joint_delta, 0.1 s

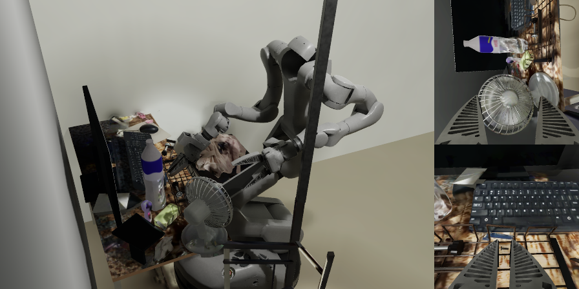R joints -90 1 -15 -122 30 -67 -43, 554 -117 18, 71 -4 -71, -5 -100 0, 23. L joints 152 -17 -15 -165 83 -22 -26, 369 258 229, 94 -1 -34, -34 5 -94, 119. Camera 881 1421 1241, -28 -78 -56, -94 34 0

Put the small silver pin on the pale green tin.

R500500500501500501500499
